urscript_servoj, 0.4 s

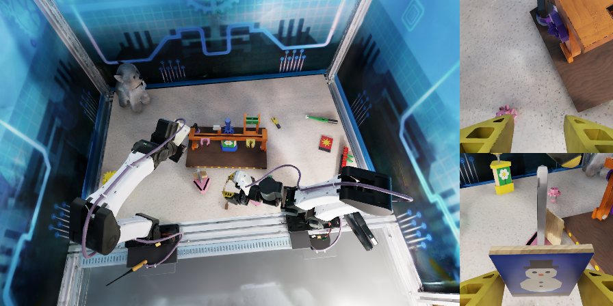R joints 69 72 10 47 6 1, 133 6 119, 42 86 -27, 90 -44 2, 51. L joints -25 72 53 -38 -11 14, 302 196 150, 56 -6 -83, -50 -82 -28, 34. Camera -185 9 982, 46 -2 -89, -9 -100 -2
servoj([1.2099, 1.2641, 0.1700, 0.8190, 0.1032, 0.0157]) # right
rq_move(115) # right
servoj([-0.4440, 1.2611, 0.9278, -0.6688, -0.1853, 0.2372]) # left
rq_move(161) # left

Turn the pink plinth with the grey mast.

rq_move(227) # right
servoj([-0.5114, 1.3013, 1.1249, -1.0137, -0.0280, 0.4691]) # left
rq_move(162) # left
